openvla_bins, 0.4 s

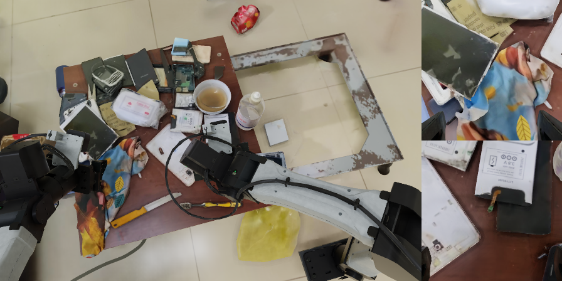R 20 39 708, -9 -19 98, 97 -22 5, 96. L -295 50 653, 10 -30 95, 98 18 -5, 71. Camera 768, 1 -32 -95

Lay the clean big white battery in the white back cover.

128 127 134 129 129 129 252 128 128 128 128 128 128 188
